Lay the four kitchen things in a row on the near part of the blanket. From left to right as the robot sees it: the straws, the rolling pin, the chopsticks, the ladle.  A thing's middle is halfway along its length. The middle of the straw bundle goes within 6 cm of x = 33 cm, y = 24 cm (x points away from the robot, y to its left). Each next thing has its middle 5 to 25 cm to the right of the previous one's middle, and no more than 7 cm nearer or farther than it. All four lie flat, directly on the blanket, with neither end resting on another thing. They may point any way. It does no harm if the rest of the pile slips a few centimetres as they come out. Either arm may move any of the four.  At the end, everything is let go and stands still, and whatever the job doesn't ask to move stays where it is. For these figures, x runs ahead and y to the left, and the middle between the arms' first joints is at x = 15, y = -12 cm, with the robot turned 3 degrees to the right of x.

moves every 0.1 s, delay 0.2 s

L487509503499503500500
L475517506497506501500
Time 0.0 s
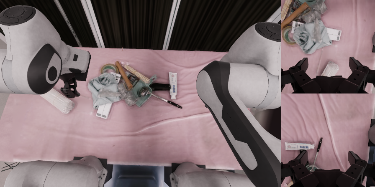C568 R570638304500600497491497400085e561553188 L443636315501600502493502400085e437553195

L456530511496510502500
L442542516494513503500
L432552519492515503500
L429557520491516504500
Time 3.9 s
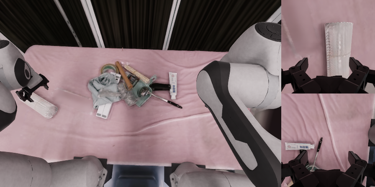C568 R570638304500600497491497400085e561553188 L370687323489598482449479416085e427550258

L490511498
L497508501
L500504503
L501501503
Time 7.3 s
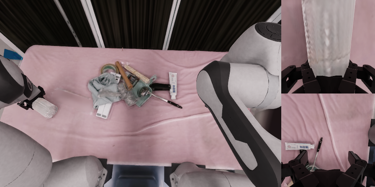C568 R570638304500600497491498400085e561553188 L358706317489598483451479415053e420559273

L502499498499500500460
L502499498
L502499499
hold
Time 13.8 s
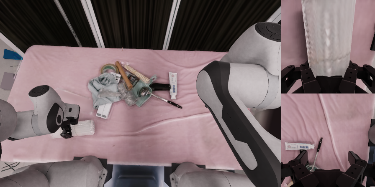C568 R570638304500600497491498400085e561553188 L414705280503596471511471405053e430546241

hold
hold
hold
R487505509499492501495 L499500500500500500532
R474509519499484501495 L499500500500501500532
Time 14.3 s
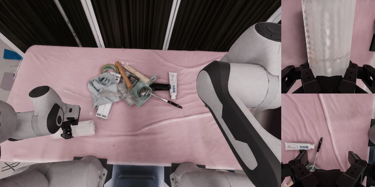C568 R570638304500600497491498400085e562552188 L414705279503596471511471405053e431546240

R457515532498475502490 L499500500500501500532
R444521542496469503494 L499500500500500500524
R437525548494466503489 L499500500500500500511
R435527551493464504494
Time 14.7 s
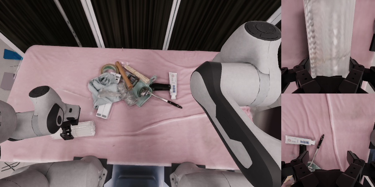C568 R564640308501600499506499400077e563551192 L414705279503596471510471405079e431546240

R436528553493464504490 L498487503
R436528553493464504495 L498474507
R437527553493464504490 L496454514
R436526552494464504494 L493438521
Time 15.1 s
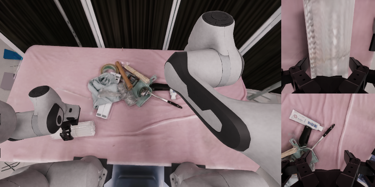C568 R546646320501600495541495409066e564546210 L414704279503596471510471405085e431545238

R435525552494464505490 L487428527
R435525551494464505495 L482425529
R435526551494464505490 L477433527
R435526551494464504494 L473443524
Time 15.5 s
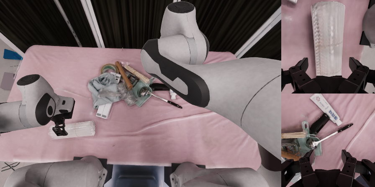C568 R529652334501600491571493430056e560545232 L412689284504595470510470405085e432546222

R435526550494464504490 L474459518
R437526550494464503495 L477472515
R439526550494464502500 L485486510
R440526551495463501500 L492495506497500501500
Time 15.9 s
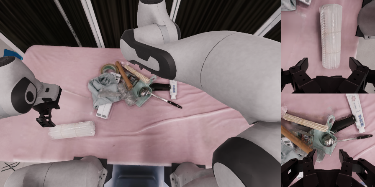C568 R513657345501599488590494456048e554549249 L406672290504596473510473404085e434548209

R441526551495463501500 L496500503497500500500
R440526552495463501500 L497502502497499500500
R441529551495463501500 L497502503497499501500
R441533552495463501500 L496502503497499501500
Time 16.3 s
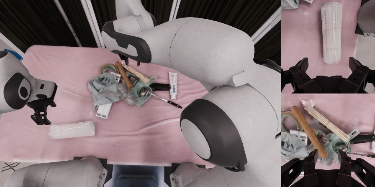C568 R493664359503599485600497495044e546562269 L403668292504596474509473404085e434548209

R451542543496466501500 L496502503497499501500
R462551534496469501500 L497503503
R478550521497479500500 L497503503
R491543511498488500500 L498502502
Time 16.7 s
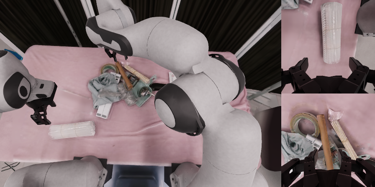C568 R477672371506598483595499531044e537578283 L403668292504596473510472404085e434547210

R498526507499494499500
R500511505500496500500
R499501506501497500500
R499499506501497500500 L501499499
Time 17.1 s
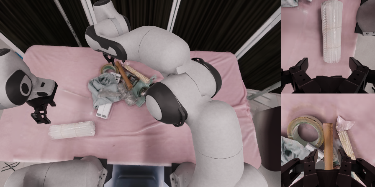C568 R473685373508598481591500541044e533589289 L402669292503595470510470405085e434547214

R500500505 L502499499
R500502503 L502499499
R500503502 L502499499
R500503501 L502499499
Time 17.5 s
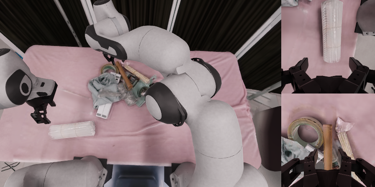C568 R473684374508598482590500543044e533590289 L402669292503595470510470405085e434546214

R500503501 L502499499
R500502501 L502499499
L502499499
L502499499
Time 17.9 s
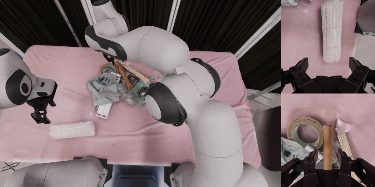C568 R473685374509598482590500544044e532590289 L402669292503595470510470405085e434546214

L502499499
L502500499
hold
hold
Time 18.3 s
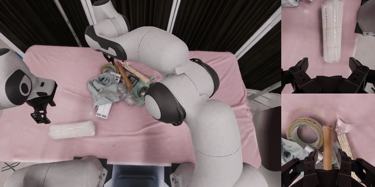C568 R473685375509598482590500544044e532591290 L402669293503596471510471405085e434547214

hold
hold
hold
hold
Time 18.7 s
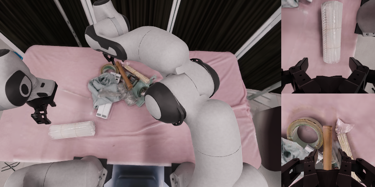C568 R473685375509598482590500544044e532591290 L402669292503596471510471405085e434547213

R501511496
R502521493
R503532490499501499500
R503540490
R503537492
R503531495
R502518498
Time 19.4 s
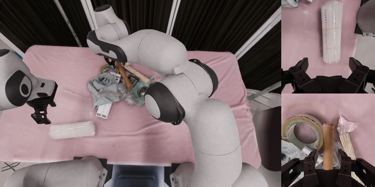C568 R474692372510597480589500545044e532593291 L402669292503596471510471405085e434547213

R502508500
R501502501503502500500
R501500501503502500500
hold
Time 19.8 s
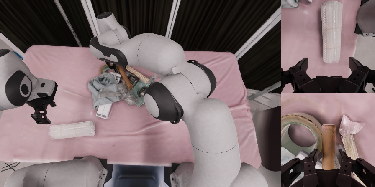C568 R474699371510597479589501545044e532595291 L402669292503596471510471405085e434547213

hold
R502500498
R503499498
R503497498501501500460
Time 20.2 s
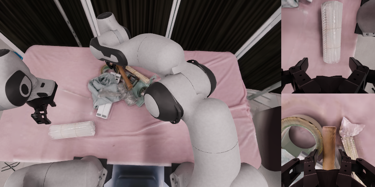C568 R474699372509598480589501545044e532595291 L402669292503596471510471405085e434547213

R503497499500501500460
R502497500500500500460
R501499500500500500472
R500501500500500500475
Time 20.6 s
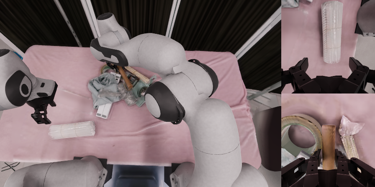C568 R474699371509598481590500544027e533593291 L402669292503596471510471405085e434547213

R499501500500500500475
R499501500500500500475
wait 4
R499488500
R499475500
R498458488501502500490
R498445475501505500490
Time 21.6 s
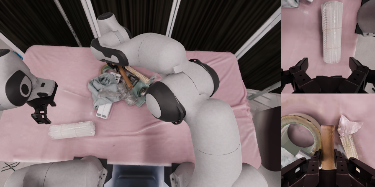C568 R475698371509598482590500544025e533591290 L402669292503596471510471405085e434547213

R498453458501507500490
R498466444500507501490
R499481438500507501490
R500492448500506502490
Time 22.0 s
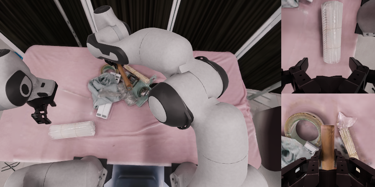C568 R474686368509598485592498540025e534583286 L402669292503596471510471405085e434547213

R500498449500506502490
R499499450501507502490
R498499447501507503490
R497497455501506502490
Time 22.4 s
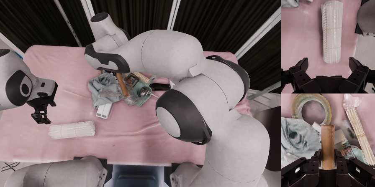C568 R473683354508599486594497534025e537571277 L402669292503596471510471405085e434547213

R497495453501506502490
R496494452502506502490
R495495448502507503490
R496495456501506503490
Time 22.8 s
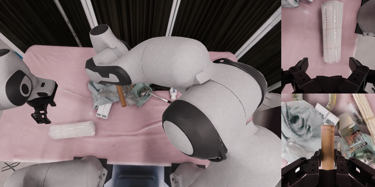C568 R473684341507599488596497529025e539564270 L402669292503596471510471405085e434547213

R496495454501506502490
R496495454502507502490
R495495450502507503490
R495495457502506503490
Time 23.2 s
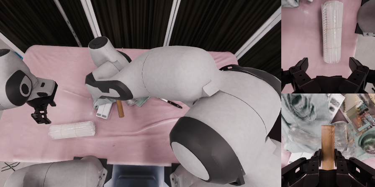C568 R473684330506599490597497524025e540559264 L402669292503596471510471405085e434547213

R496494455502506502490
R496494455502506502490
R495495451502507502490
R494495458502506502490
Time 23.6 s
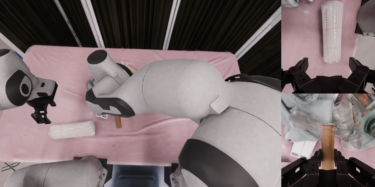C568 R472685316504600493598497517025e542555255 L402669292503596471510471405085e434547213

R495497457502506502490
R494498456502506503490
R494500452502507503490
R495500459502506502490
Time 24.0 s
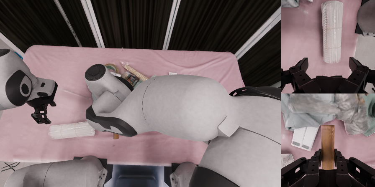C568 R471685304503600495599497511025e543552248 L402669292503596471510471405084e434547213

R495510464502506502490
R495520469502507502490
R495528473502507502490
R495525479502505501490
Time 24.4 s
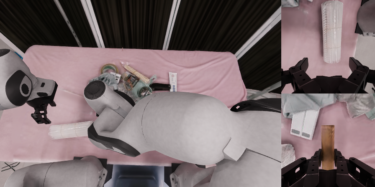C568 R471688293502600497600498505025e543550243 L402669292503596471510471405084e434547213

R493527487
R491527495
R491527500
R491526502500501501490
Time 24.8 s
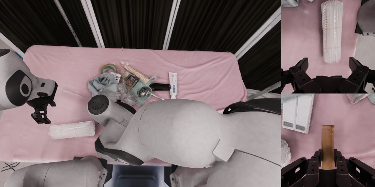C568 R472694286501600500600499499025e542550244 L402669292503596471510471405084e434547213

R491524502
R490518502
R490515501
R490513502
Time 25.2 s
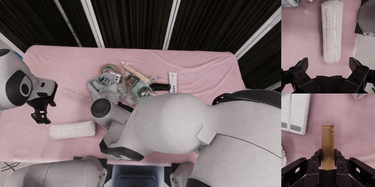C568 R472700286500600500600500498025e539552248 L402669292503596471510471405084e434547213

R489513503
R489514503
R489513503
R489511503
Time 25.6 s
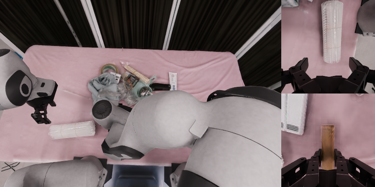C568 R472703285500600500600500498025e538554250 L402669292503596471510471405084e434547213

R489508504
R489506504
R488505505
R489505504
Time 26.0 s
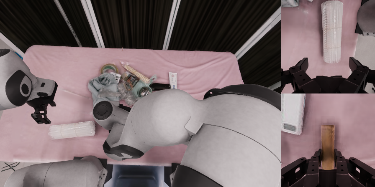C568 R472705285500600500600500498025e537555251 L402669292503596471510471405084e434547213

R492504503
R496503502
hold
hold
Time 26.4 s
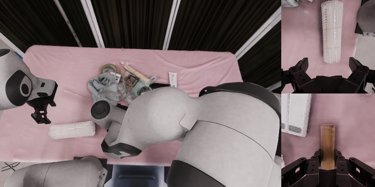C568 R469706286500600500600500498025e535556253 L402669292503596471510471405084e434547213

R502499499
R502499499
R502499499
R502499499
R502499499
R502499499
R502499499
R502499499
R502499499
R502499499
R502499499
R502499499
R502499499
R502499499
R502499499
R502499499
R502499499500500500519
R502499499500500500519
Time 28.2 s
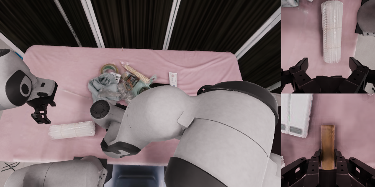C568 R469707286500600500600500498025e535556254 L402669292503596471510471405084e434547213

R501499499500500500519
R500498500500500500513
R499498501
R498498502
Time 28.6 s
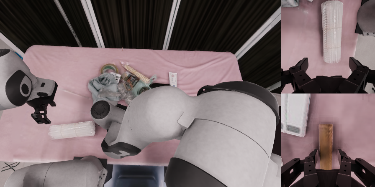C568 R470707286500600500600500498042e535556254 L402669292503596471510471405084e434547213

R498498501
hold
hold
hold
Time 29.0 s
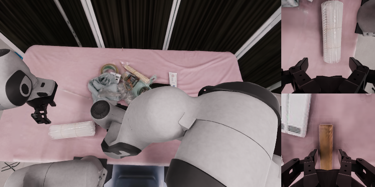C568 R470706286500600500600500498044e535556253 L402669292503596471510471405084e434547213

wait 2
R499485500
R499468500
R499445503498495500500
R500427507498489500500
R504426529497484500500
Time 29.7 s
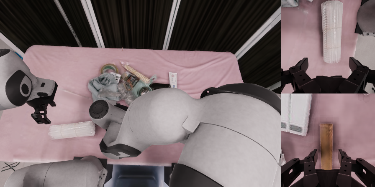C568 R470705285501600500600499497044e536555252 L402669292503596471510471405084e434547213

R508432548497481500500
R510456568496480500500
R509480581494480500500
R507499588492481500500
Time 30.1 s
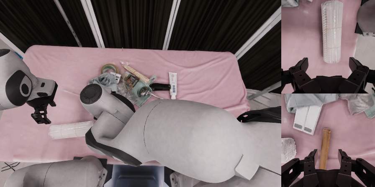C568 R470684290503600499599497510044e545548239 L402669292503596471510471405084e434547213

R505511592491480500500
R502517595492479499500
R501518596492479499500
R500517597493478499500
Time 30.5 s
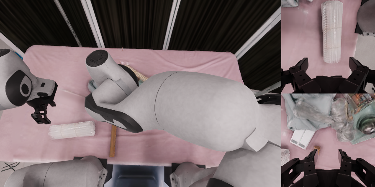C568 R476674313505600496596496528044e547549245 L402669292503596471510471405084e434547213

R500515598493478499500
R501513598494478499500
R502513599494478499500
R503515598494479499500
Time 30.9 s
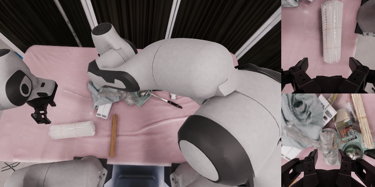C568 R480676342509599491587497549044e543560265 L402669292503596471510471405084e434547213

R504518597494479499500
R504531581495482500500
R503542567495484500500
R502548543497489500500
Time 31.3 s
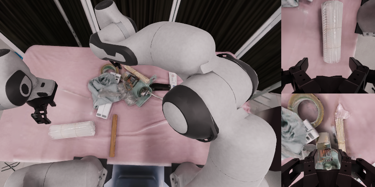C568 R483676367513599489576497565044e540573280 L402669292503596471510471405084e434547213

R501546525498493500500
R500533514499495500500
R499519509500496501500
R498509509501496501500
